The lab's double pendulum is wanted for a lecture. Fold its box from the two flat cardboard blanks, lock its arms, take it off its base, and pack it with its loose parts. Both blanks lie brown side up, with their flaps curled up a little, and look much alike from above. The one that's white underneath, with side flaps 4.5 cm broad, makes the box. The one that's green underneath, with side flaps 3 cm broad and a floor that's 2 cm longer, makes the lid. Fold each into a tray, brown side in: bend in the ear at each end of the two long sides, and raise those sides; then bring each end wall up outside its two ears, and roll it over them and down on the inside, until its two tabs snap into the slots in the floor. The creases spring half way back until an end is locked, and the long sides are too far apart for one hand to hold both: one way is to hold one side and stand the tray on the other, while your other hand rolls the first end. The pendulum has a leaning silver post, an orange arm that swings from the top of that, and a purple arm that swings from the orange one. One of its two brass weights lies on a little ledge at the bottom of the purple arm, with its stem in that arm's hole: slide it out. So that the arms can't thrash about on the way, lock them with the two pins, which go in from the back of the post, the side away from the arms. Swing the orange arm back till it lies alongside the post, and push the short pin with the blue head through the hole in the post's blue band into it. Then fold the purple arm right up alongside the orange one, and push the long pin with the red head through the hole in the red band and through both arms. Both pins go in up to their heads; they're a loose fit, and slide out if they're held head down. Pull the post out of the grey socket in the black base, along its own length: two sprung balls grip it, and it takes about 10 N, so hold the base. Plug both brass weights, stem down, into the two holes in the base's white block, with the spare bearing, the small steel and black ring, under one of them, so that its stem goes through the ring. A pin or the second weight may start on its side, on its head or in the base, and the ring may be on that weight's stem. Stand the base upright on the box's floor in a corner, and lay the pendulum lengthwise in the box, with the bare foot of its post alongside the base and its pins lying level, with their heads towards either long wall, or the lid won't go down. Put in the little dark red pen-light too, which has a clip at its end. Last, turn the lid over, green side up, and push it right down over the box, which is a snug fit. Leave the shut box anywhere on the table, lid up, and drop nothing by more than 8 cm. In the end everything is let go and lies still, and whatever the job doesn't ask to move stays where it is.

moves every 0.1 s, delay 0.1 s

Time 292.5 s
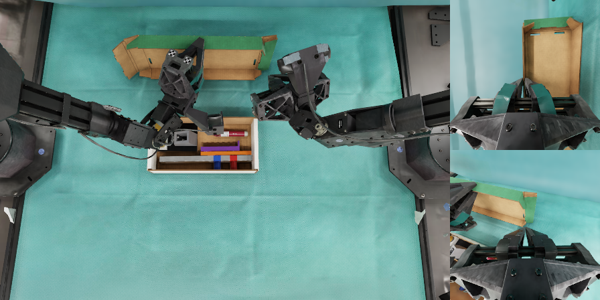C579 R529655323462560571590506543000 L494641333544501590500600499002

R516507517501485498500 L501505496
R512509524500492497500 L501505495
R508510525500497497500 L501505495
R506510522500499497500 L500506496
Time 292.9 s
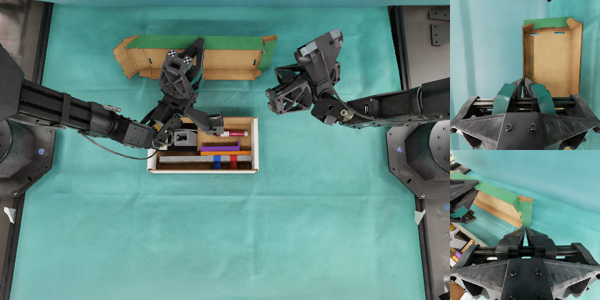C579 R531655329453559566584507554000 L494641333544501590500600499002

R505511515500499496500 L500505495
R501511509500499496500 L500505495
R498511507499499496500 L500505496
R495510505499499497500 L501504495
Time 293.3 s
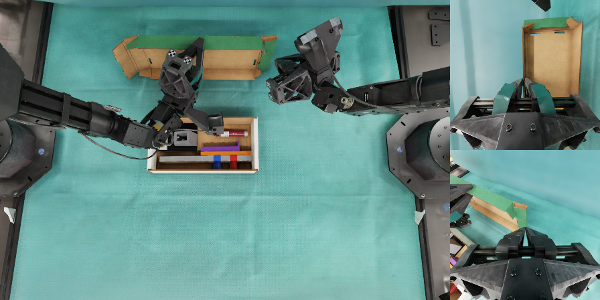C579 R531655332453559565583506555000 L494641333544501590500600499002

R497509505 L500505496
R497509504500498497500 L500505496
R496509501500496497500 L501505496
R495509500500494497500 L500505495
